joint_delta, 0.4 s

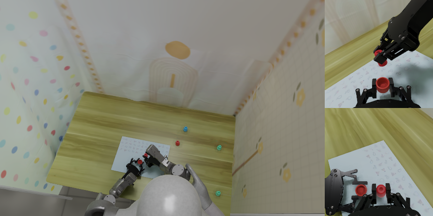R joints -4 12 -41 -111 -6 43 23, 321 124 86, 40 71 -57, 87 -49 -1, 18. L joints 44 15 1 -103 10 -25 -16, 289 159 44, 85 -46 -24, -52 -81 -27, 24. Camera 46 33 1300, 42 3 -91, 10 -99 2

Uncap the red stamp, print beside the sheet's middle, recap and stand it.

R502499501497500502500482 L481484510506593497548476
